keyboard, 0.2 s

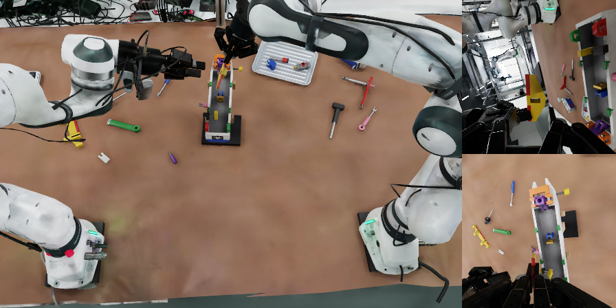R -8 803 687, -36 93 -3, 92 35 -20, 4. L -87 807 650, 95 31 5, -31 92 22, 50. Camera 1221, 0 90 43, 100 0 0

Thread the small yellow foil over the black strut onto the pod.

R> x4 L> a1 w2 l1 x1
